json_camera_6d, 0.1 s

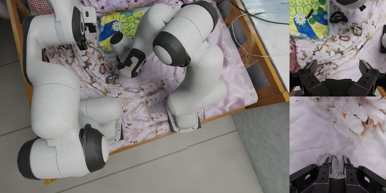R -42 -145 1220, 26 36 89, -64 76 -12, 19. L -270 -261 927, -2 17 99, 12 98 -16, 85. Camera 1214, 0 -16 -99
{"right": {"position": [-0.042, -0.145, 1.220], "rotation": [0.719, 0.545, -0.431, -0.644, 0.757, -0.116], "gripper": 0.019}, "left": {"position": [-0.270, -0.261, 0.927], "rotation": [0.993, -0.111, 0.038, 0.116, 0.980, -0.164], "gripper": 0.085}}

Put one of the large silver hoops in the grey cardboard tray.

{"right": {"position": [-0.045, -0.146, 1.225], "rotation": [0.719, 0.543, -0.434, -0.643, 0.757, -0.117], "gripper": 0.019}, "left": {"position": [-0.270, -0.261, 0.927], "rotation": [0.993, -0.111, 0.038, 0.115, 0.980, -0.164], "gripper": 0.085}}
